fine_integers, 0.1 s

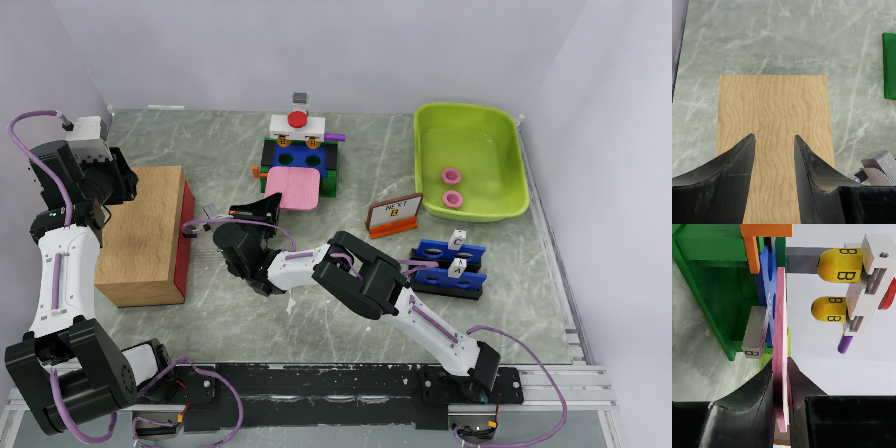R 394 103 92, 99 -11 -7, 7 0 100, 6. L 353 384 218, 89 -1 -46, 4 -99 9, 31. Camera -178 0 946, 51 -3 -86, -1 -100 4
39352,10302,9246,13042,11787,10901,597,35279,38435,21823,26318,1282,15994,3086

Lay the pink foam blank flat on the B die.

39751,10092,8640,13062,11742,10855,0,35273,38432,21828,26315,1282,16010,3002
